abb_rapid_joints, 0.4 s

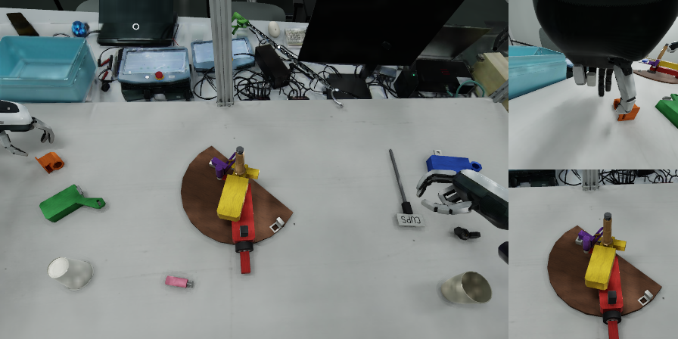R joints 40 -116 127 -193 -66 -37, 460 -506 226, 16 97 -19, 95 -21 -24, 37, tips -29 110 191, -30 161 192, -52 159 185, -19 106 114, -62 116 85. L joints -78 -130 -32 -33 143 94, 749 607 65, -54 -46 -71, -70 71 7, 67, tips -66 -90 182, -64 -175 186, -84 -159 173, -37 -102 119, -79 -117 77. Camera 186 -29 844, 50 -7 -86, -6 -100 5
T_ROB_R: MoveAbsJ [40.0,-116.0,126.9,-192.9,-65.9,-37.0], vmax, fine, tool0;
T_ROB_R: g_MoveTo 36.6;
T_ROB_R: Set_thumb [-29.4,109.9,191.3];
T_ROB_R: Set_index [-30.1,161.1,192.4];
T_ROB_R: Set_middle [-51.5,159.3,185.0];
T_ROB_R: Set_ring [-18.6,106.0,113.9];
T_ROB_R: Set_little [-62.2,116.1,84.8];
T_ROB_L: MoveAbsJ [-78.5,-129.8,-32.0,-33.3,142.7,94.2], vmax, fine, tool0;
T_ROB_L: g_MoveTo 66.9;
T_ROB_L: Set_thumb [-66.1,-90.3,182.4];
T_ROB_L: Set_index [-63.8,-174.9,186.0];
T_ROB_L: Set_middle [-83.7,-159.0,172.9];
T_ROB_L: Set_ring [-37.0,-101.9,119.1];
T_ROB_L: Set_little [-79.5,-117.0,76.9];

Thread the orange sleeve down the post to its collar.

T_ROB_R: g_MoveTo 40.1;
T_ROB_R: Set_thumb [-29.4,110.4,191.0];
T_ROB_R: Set_index [-30.1,160.4,192.1];
T_ROB_R: Set_middle [-51.5,159.2,184.9];
T_ROB_R: Set_ring [-18.5,106.1,113.8];
T_ROB_L: MoveAbsJ [-78.3,-129.9,-31.8,-33.3,142.6,94.2], vmax, fine, tool0;
T_ROB_L: g_MoveTo 75.0;
T_ROB_L: Set_thumb [-66.2,-90.9,182.2];
T_ROB_L: Set_index [-63.9,-174.2,185.9];
T_ROB_L: Set_ring [-36.8,-102.0,118.9];
